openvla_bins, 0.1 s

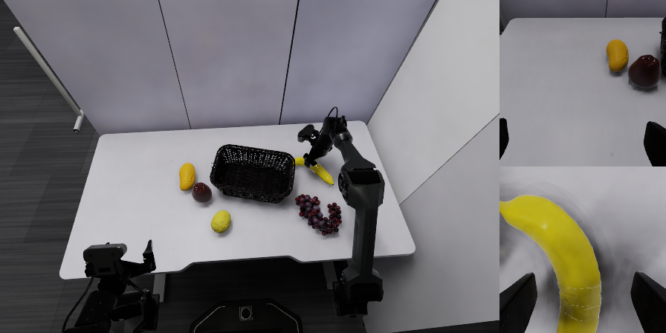R 249 -29 1069, -12 46 88, 71 -58 41, 70. L -312 208 698, -10 -44 89, 99 -4 9, 100. Camera 925, 0 -55 -84

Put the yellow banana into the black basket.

128 131 130 125 128 126 179 128 128 128 128 128 128 255
